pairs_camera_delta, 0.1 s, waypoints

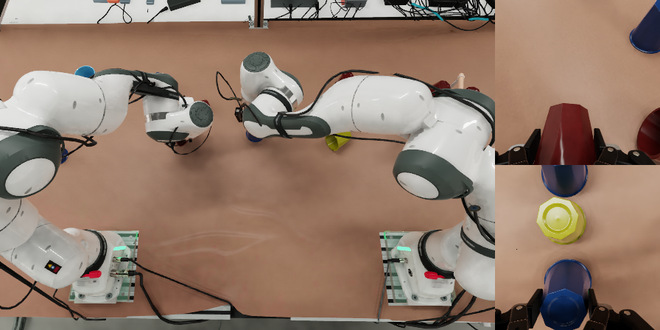R 30 -140 1069, 3 33 94, 99 15 -8, 54. L -267 -117 1098, -43 4 90, 52 -81 28, 63. Camera 1048, -2 -33 -94

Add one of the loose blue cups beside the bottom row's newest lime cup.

R: position x=-4 y=-5 z=+28 rotation rx=-0.4 ry=-0.4 rz=-0.2 grip=-40 | L: position x=+5 y=+7 z=+26 rotation rx=+0.0 ry=+0.5 rz=-0.8 grip=-40
